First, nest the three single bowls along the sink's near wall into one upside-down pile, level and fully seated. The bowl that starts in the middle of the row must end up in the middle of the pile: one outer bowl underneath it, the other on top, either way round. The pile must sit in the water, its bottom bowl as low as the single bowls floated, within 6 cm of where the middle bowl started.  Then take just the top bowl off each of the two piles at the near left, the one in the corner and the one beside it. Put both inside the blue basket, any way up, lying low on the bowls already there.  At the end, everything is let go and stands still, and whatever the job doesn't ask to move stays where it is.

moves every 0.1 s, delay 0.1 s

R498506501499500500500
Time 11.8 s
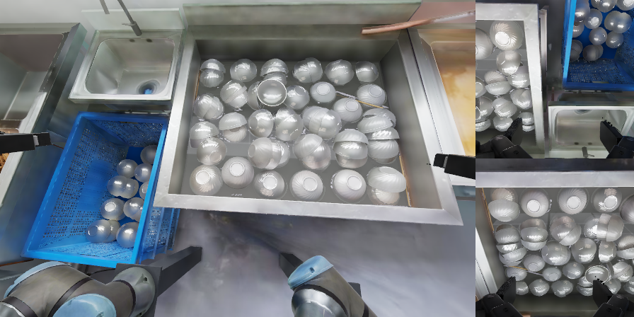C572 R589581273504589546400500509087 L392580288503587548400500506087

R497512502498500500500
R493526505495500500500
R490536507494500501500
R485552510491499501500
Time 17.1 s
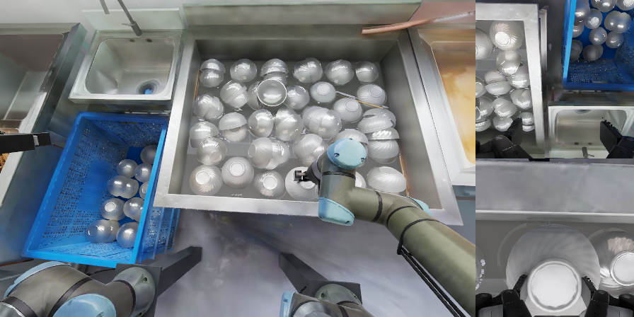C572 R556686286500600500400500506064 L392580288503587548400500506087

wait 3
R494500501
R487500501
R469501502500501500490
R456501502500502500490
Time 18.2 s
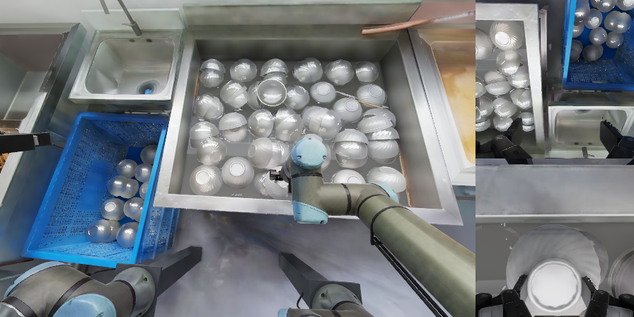C572 R531686286500600500400500509064 L392580288503587548400500506087

R483525501
R492530502
R500530500
R500525499
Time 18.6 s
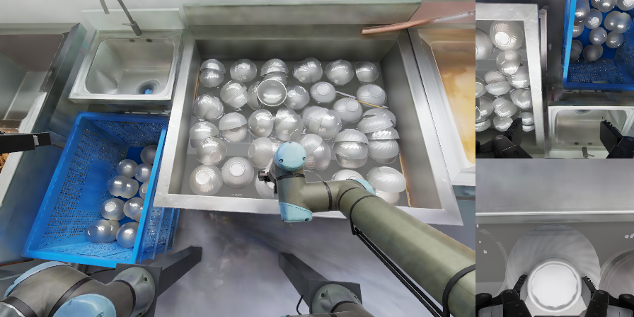C572 R526696287500600500400500510064 L392580288503587548400500506087

R507518498
R513515499
R522509498
R524505498
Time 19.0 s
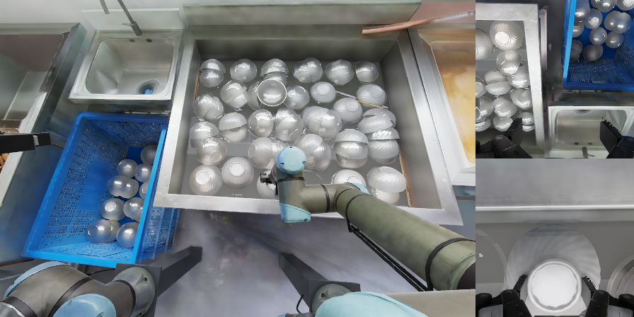C572 R530701287500600500400500510064 L392580288503587548400500506087

R532502498
R537501499
R542500499
R543500498
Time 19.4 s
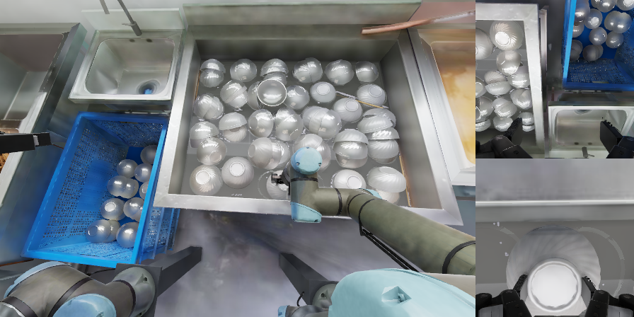C572 R543702286500600499400500510064 L392580288503587548400500506087

R543500498
R543500499
R533500499
R524500500
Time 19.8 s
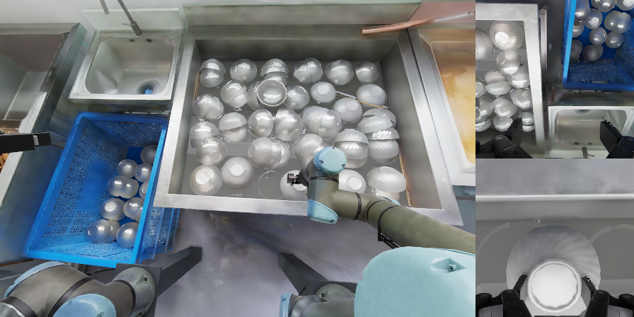C572 R557702286500600499400500510064 L392580288503587548400500506087

R511500499501500500520
R505500500501500500520
R500500500500500500520
R500500500500500500516
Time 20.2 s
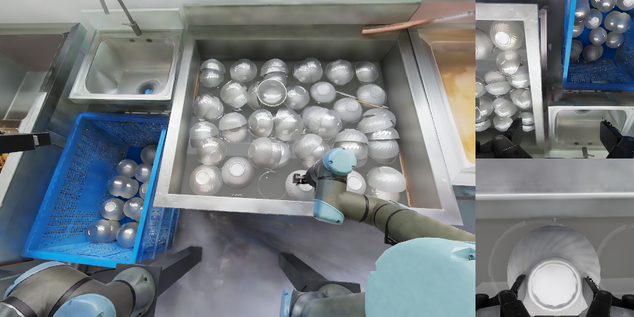C572 R560702286500600500400500510081 L392580288503587548400500506087

hold
hold
hold
hold
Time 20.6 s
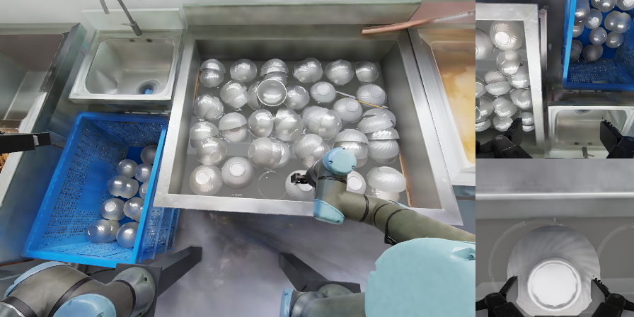C572 R560702286500600500400500510084 L392580288503587548400500506087

R500494500
R500488500
R507481500
R515478501
R534485501
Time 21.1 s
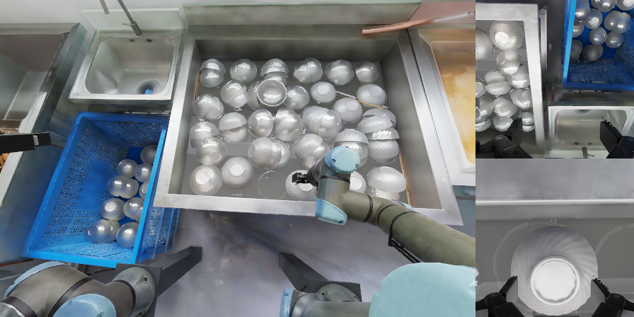C572 R562696286500600500400500510084 L392580288503587548400500506087

R547493501500499500500
R563501501
R567502501500498500500
R571503500
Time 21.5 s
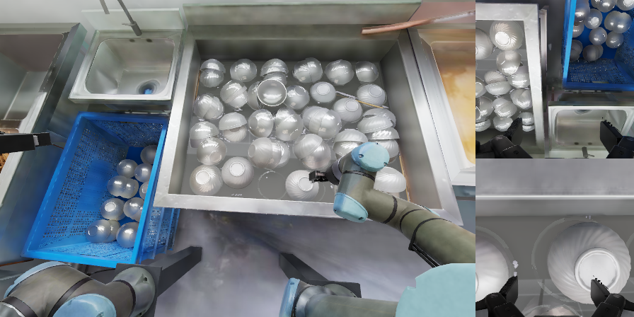C572 R582695287500600500400500509084 L392580288503587548400500506087

R570503500500498500500
R564502500
R557502500
R539501500
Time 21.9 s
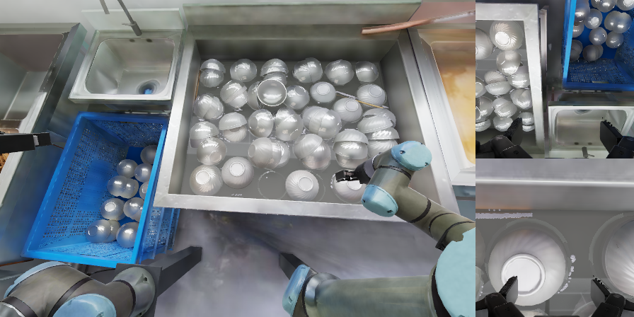C572 R606695288500600500400500507084 L392580288503587548400500506087

R526501500499499500500
R510501500
R505501500
hold
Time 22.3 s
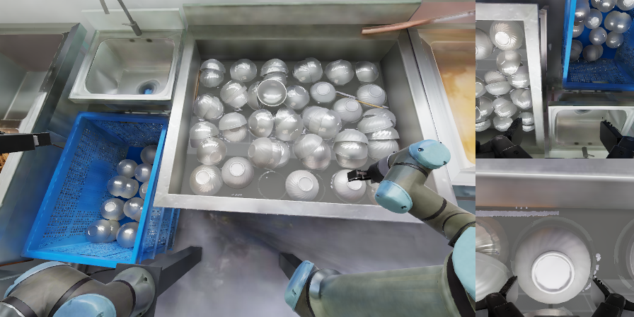C572 R612696288500600500400500506084 L392580288503587548400500506087

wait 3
R500507500500500500494
R500514500500500500494
R500523499500500500494
R500527499
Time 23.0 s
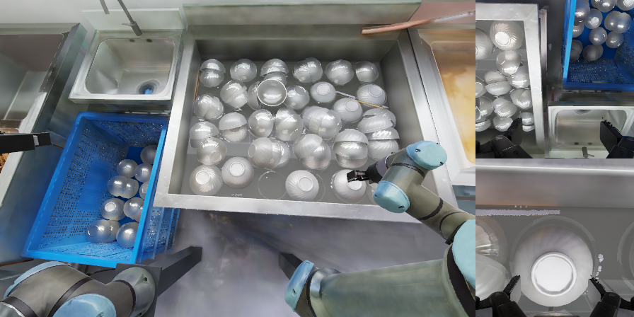C572 R612700288500600500400500506078 L392580288503587548400500506087

R499522499500500500495
R499514499500500500495
R499505499500500500491
R500503499500500500495
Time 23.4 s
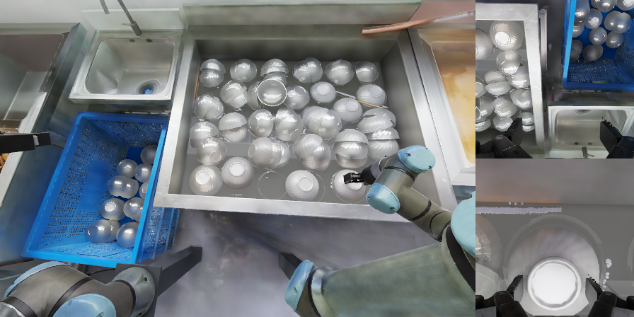C572 R612706288500600500400500506073 L392580288503587548400500506087

R500501500500500500492
hold
R499501500500500500491
R499500500500500500494
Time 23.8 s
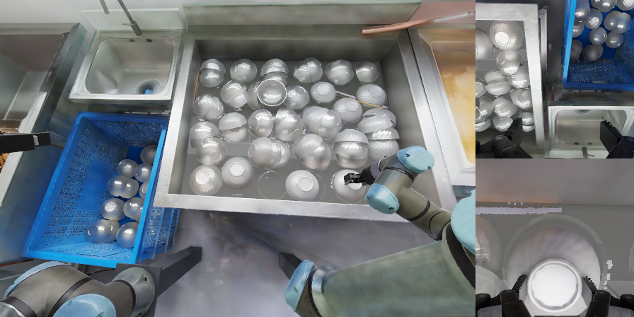C572 R612706288500600500400500506065 L392580288503587548400500506087

R499500500500500500489
R499499500500500500489
R499498500500500500475
R499497500500500500476
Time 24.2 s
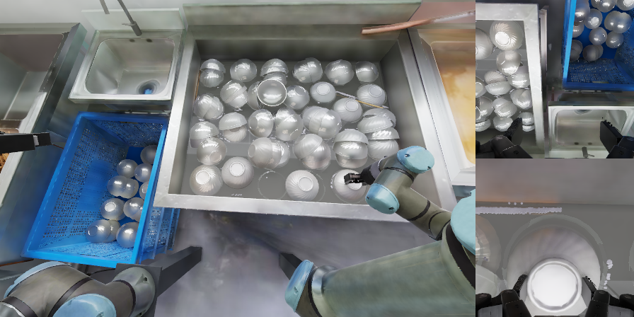C572 R612706288500600499400500506064 L392580288503587548400500506087

R499490500500500500460
R499484500500500500460
R498465499501500500460
R497452499
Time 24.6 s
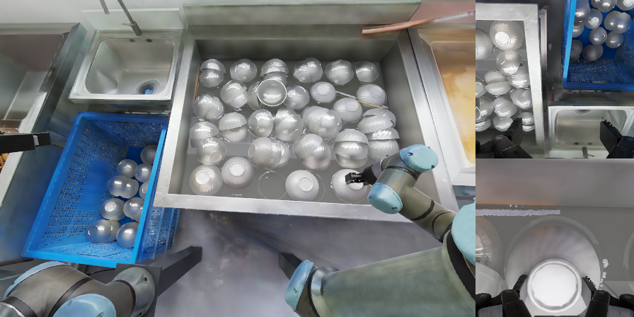C572 R612701287499600499400499506064 L392580288503587548400500506087

R487446498
R477452498
R461469499
R452482500
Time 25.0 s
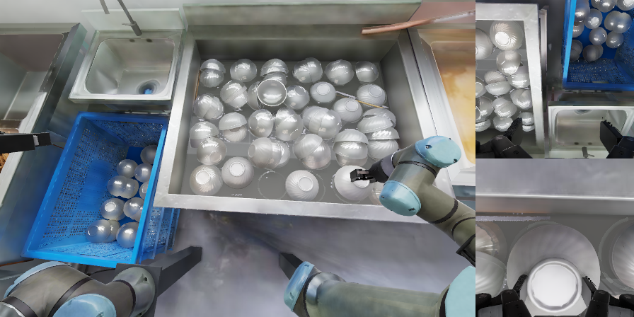C572 R605683286500600500400500506064 L392580288503587548400500506087

R457495500
R470496500
R487499500
R494499500
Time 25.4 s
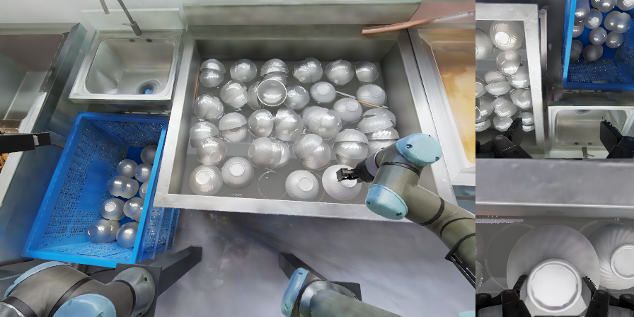C572 R593682286500600500400500506064 L392580288503587548400500506087

hold
hold
R493500500500501499490
R486500500500502499490
R467500501500505500490
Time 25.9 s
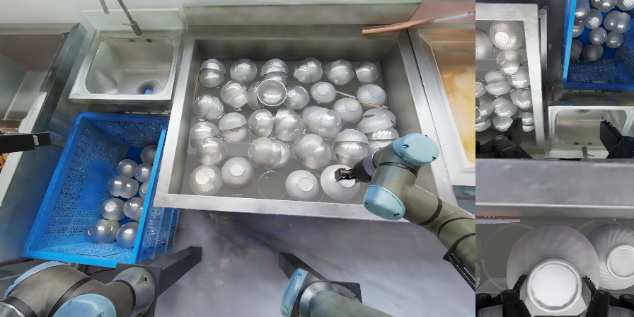C572 R591682286500600500400500507064 L392580288503587548400500506087

R454500501500507500490
R438500501500509500490
R434501501500509500490
R444508501500508500490
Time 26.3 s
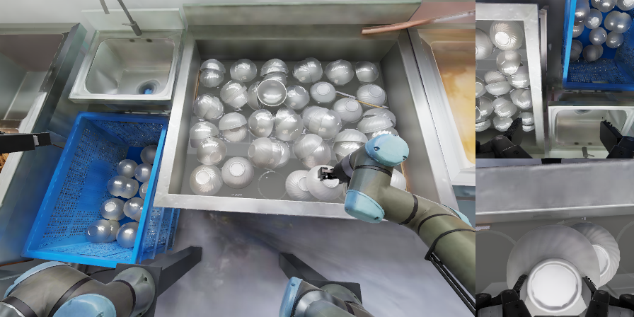C572 R571682286500600500401500517064 L392580288503587548400500506087

R457515501500506500490
R478528500500503500490
R490535500
R499533499
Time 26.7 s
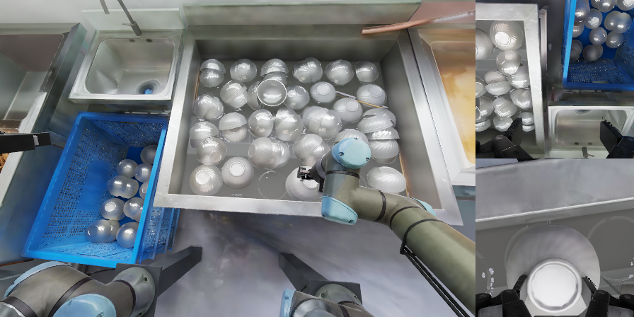C572 R560690286500600500402500522064 L392580288503587548400500506087

R499524499
R500514499
R500510499
R500505499500500500520
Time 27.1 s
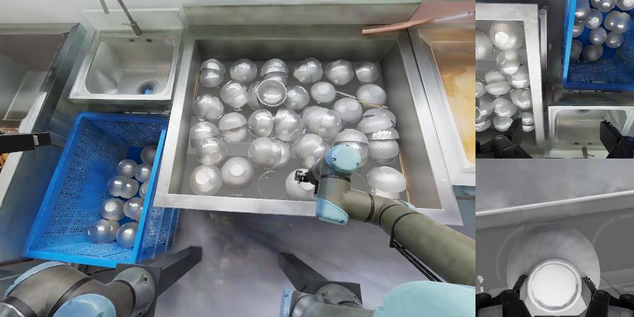C572 R560697286500600500402500522064 L392580288503587548400500506087

R499502500500500500520
R500501500500500500520
R500501500500500500515
hold
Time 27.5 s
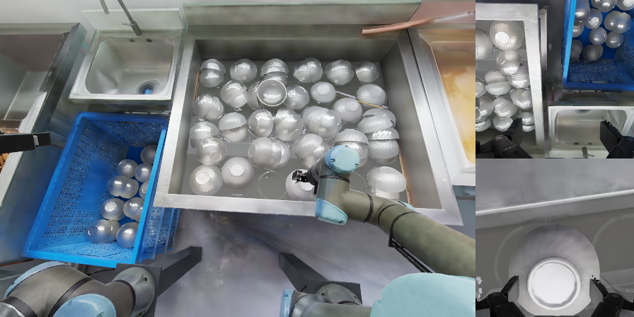C572 R560697286500600500402500522084 L392580288503587548400500506087

hold
hold
R500494500 L505504501
R500488500 L510507501498500500500
R500472500 L523516503496500500500
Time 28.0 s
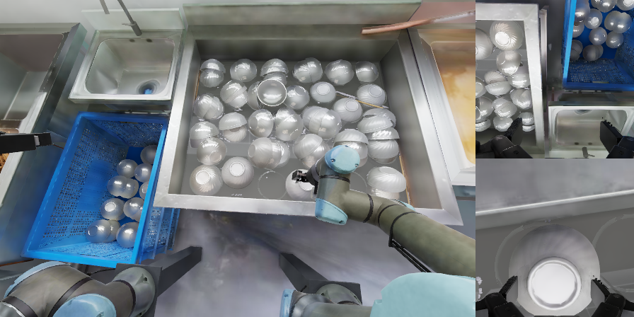C572 R560696286500600500402500522084 L394581288503588548400500506087

R501460500 L532522503495500501500
R505444500500499500500 L546533505493500501500
R510438500500498500500 L553538506492500501500
R518434500500494500500 L560544507490500501500
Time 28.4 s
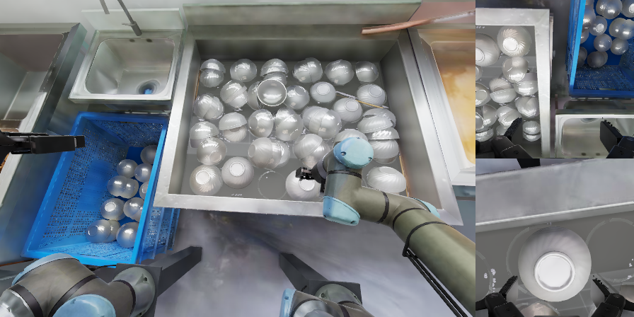C572 R563676285500600499402500520084 L411593291503592539400500506087

R523436499500491500500 L563545507491500501500
R525444499500490500500 L564546507490500501500
R523451499501491500500 L564545507490500501500
R516467499501494500500 L564545507490500501500
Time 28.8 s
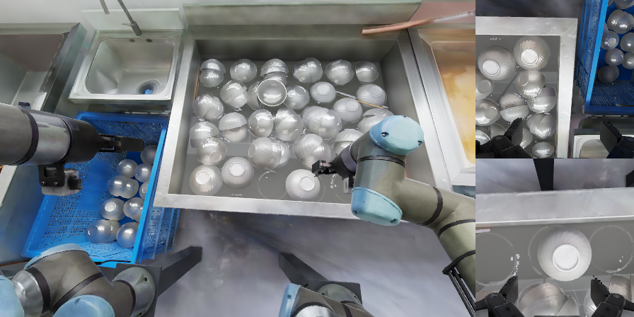C572 R571656285500600500400500509084 L434610294501596528400500506087

R511477499500496500500 L565544508491500501500
R504491500 L564545508491500500500
R503495501 L564545508490500501500
L564545507490500501500
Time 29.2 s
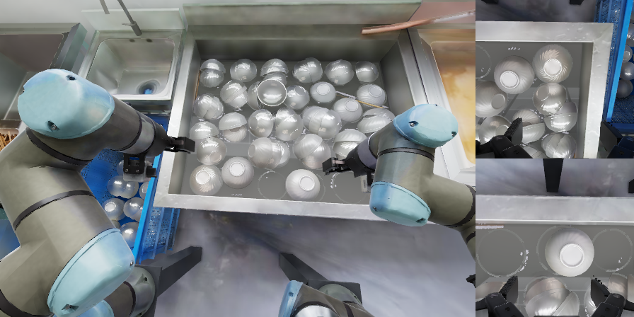C572 R573653285500600499400500507084 L454624297501598518400500506087

L564545507490500501500
L559551506490500501500
L555555506490500501500
L546563505492500501500
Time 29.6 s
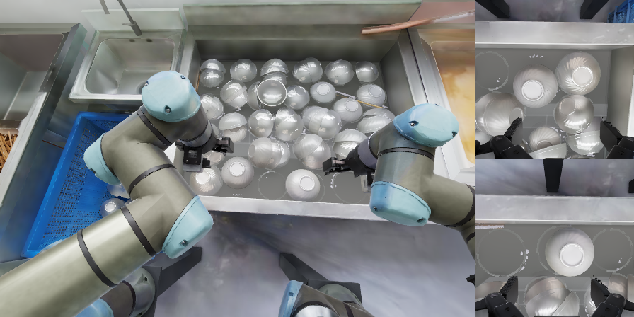C572 R573652285500600499400500507084 L475642300500600505400499506087

L539567504494500500500
L525572502
L517572501
L507563500
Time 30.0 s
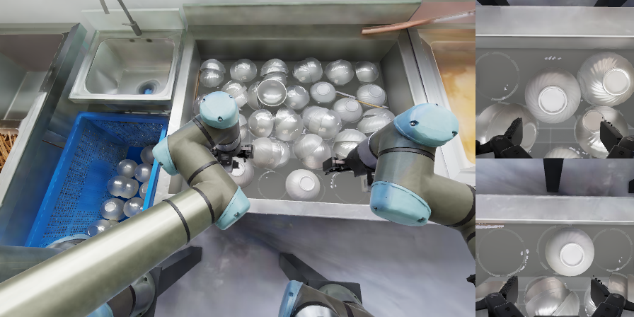C572 R573652285500600499400500507084 L486667301500600500400500506087

L504554500
L500537499
L500527499
L500512499
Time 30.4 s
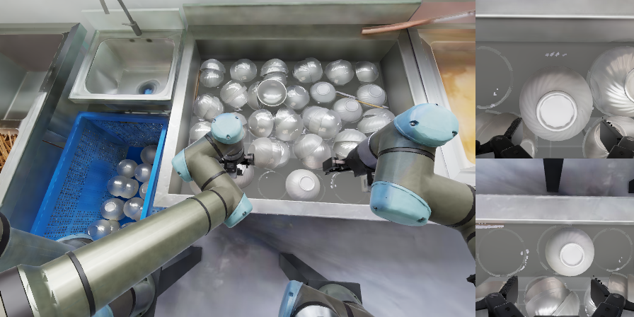C572 R573652285500600499400500507084 L487682301500600500400500506087

L500506500
hold
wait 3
L501504500500500500490
L501508500500500500490
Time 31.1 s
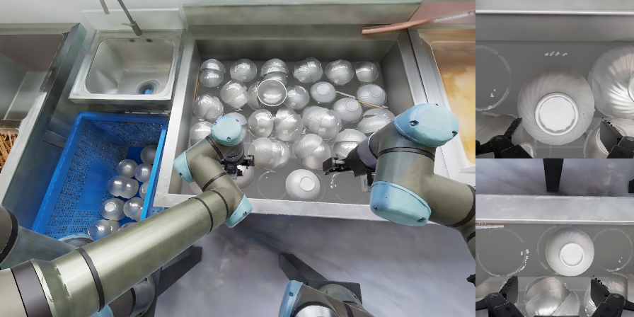C572 R573652285500600499400500507084 L487683301500600500400500506087

L502518500500500500491
L502524499
L502524499500500500495
L501518499500500500495
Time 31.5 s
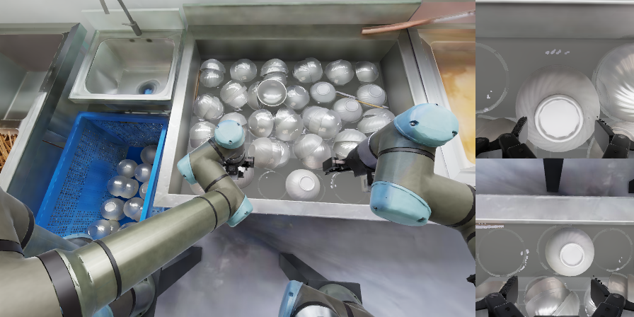C572 R573652285500600499400500507084 L488691302500600500400500506078

L500512499500500500495
L500509499
L500505500
L500503500
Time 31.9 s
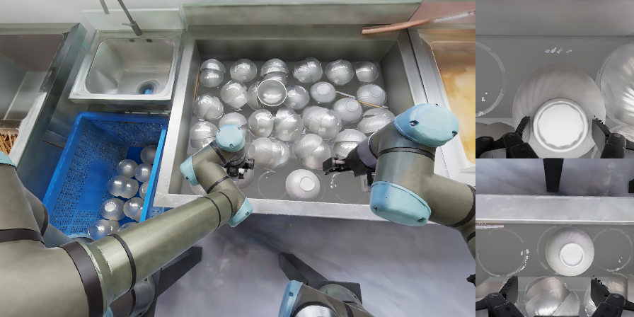C572 R573652285500600499400500507084 L488694301500600500400500506072

L500501500500500500492
L500501500500500500492
L500500500500500500488
L500500500500500500495
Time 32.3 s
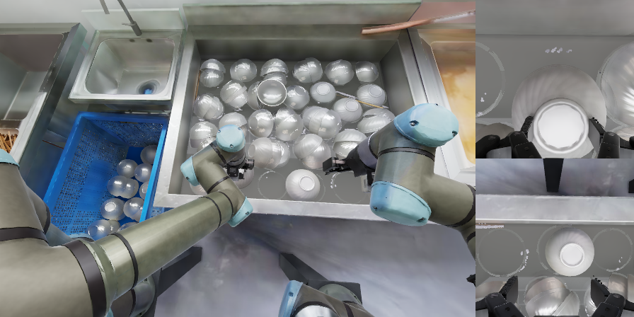C572 R573652285500600499400500507084 L488694301500600500400500506064

L500499500500500500490
L500499500500500500491
L500497500500500500477
L500496500500500500477
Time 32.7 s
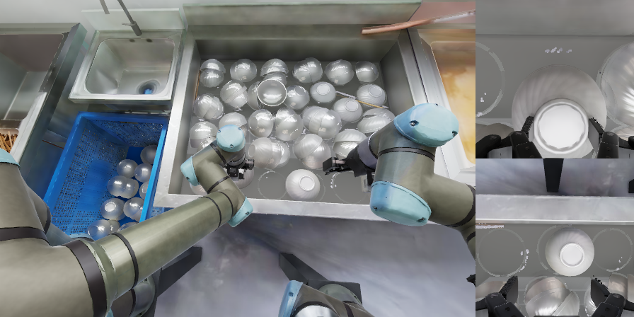C572 R573652285500600499400500507084 L488694301500600500400500506063

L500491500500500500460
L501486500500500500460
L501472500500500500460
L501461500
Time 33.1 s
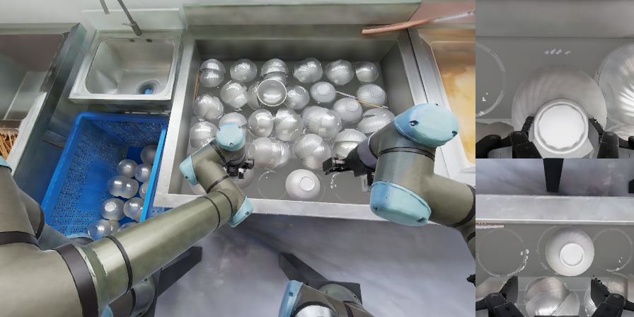C572 R573652285500600499400500507084 L487690301499600499400499506063

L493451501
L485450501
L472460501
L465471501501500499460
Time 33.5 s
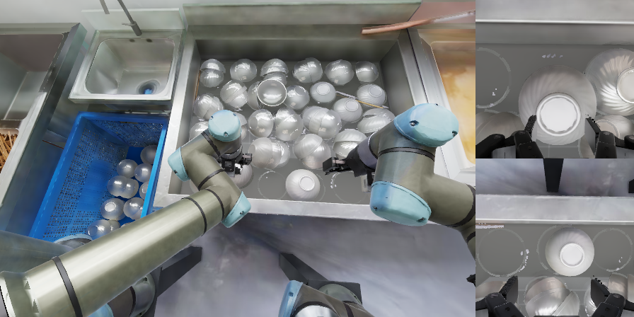C572 R573652285500600499400500507084 L483673301500600499400500506042

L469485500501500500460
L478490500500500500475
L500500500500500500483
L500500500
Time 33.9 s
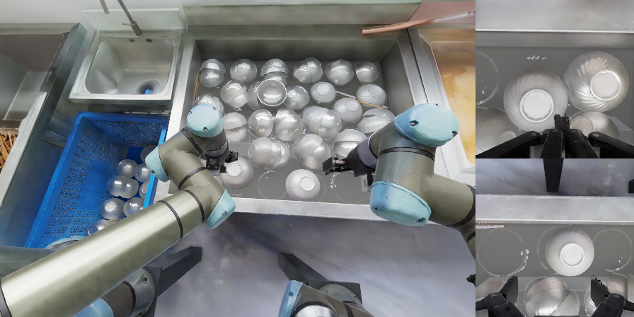C572 R573652285500600499400500507084 L475670301500600500400500506000

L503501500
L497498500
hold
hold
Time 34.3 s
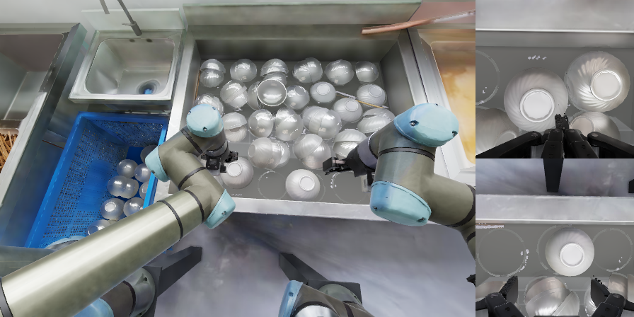C572 R573652285500600499400500507084 L475670301500600500400500506000

hold
L503505500500500499540
L506511499500500497540
L511519499500500496540
L512521498500501495540
